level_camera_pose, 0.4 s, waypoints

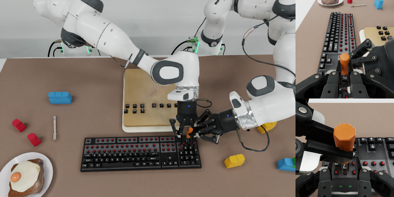R 169 810 380, 3 68 -74, -100 0 -4, 40. L 177 737 382, -82 57 -3, -4 0 100, 14. Camera 876, 2 81 59, 100 -2 0
R542702345503568426400500496040 L544684345418557497496500600014

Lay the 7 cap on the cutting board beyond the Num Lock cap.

R541702345503568426400500496011 L544684345418557497496500600000
